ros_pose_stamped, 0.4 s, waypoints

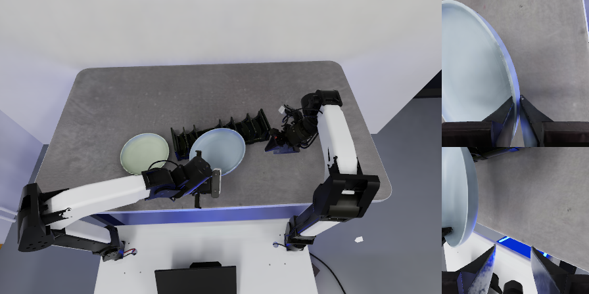R 250 -228 200, -4 58 -81, 5 -81 -58, 35. L 188 -23 159, 47 -42 -77, -83 8 -55, 4. Camera -123 -50 870, 51 -2 -86, -5 -100 0
right_pose: {position: {x: 0.2503, y: -0.2277, z: 0.1998}, orientation: {x: -0.951, y: -0.032, z: 0.012, w: 0.307}}
right_gripper: {position: 0.0355}
left_pose: {position: {x: 0.1877, y: -0.0233, z: 0.1590}, orientation: {x: -0.592, y: 0.732, z: -0.333, w: 0.054}}
left_gripper: {position: 0.0043}

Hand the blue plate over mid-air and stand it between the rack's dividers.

right_pose: {position: {x: 0.2465, y: -0.2361, z: 0.2002}, orientation: {x: -0.954, y: -0.041, z: 0.017, w: 0.297}}
right_gripper: {position: 0.0357}
left_pose: {position: {x: 0.2160, y: -0.0164, z: 0.1953}, orientation: {x: -0.733, y: 0.568, z: -0.368, w: -0.073}}
left_gripper: {position: 0.0000}
